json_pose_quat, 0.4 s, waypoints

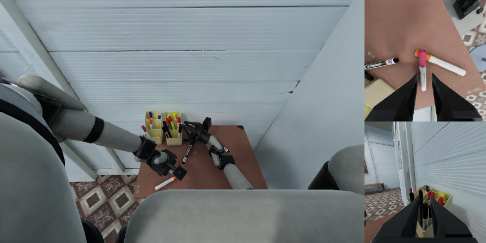R 522 48 171, 50 83 24, 86 -51 -4, 24. L 350 124 49, 5 -17 -98, -79 59 -14, 30. Base. Camera 63 58 665, 70 0 -72, 0 -100 0
{"right": {"position": [0.522, 0.048, 0.171], "rotation": [0.401, -0.541, -0.292, -0.679], "gripper": 0.024}, "left": {"position": [0.350, 0.124, 0.049], "rotation": [0.013, 0.443, -0.892, 0.086], "gripper": 0.030}, "base": [0.000, 0.000, 0.000]}

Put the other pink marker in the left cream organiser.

{"right": {"rotation": [0.401, -0.540, -0.293, -0.679], "gripper": 0.023}, "left": {"position": [0.346, 0.117, 0.023], "rotation": [0.014, 0.445, -0.891, 0.084], "gripper": 0.028}, "base": [0.000, 0.000, 0.001]}
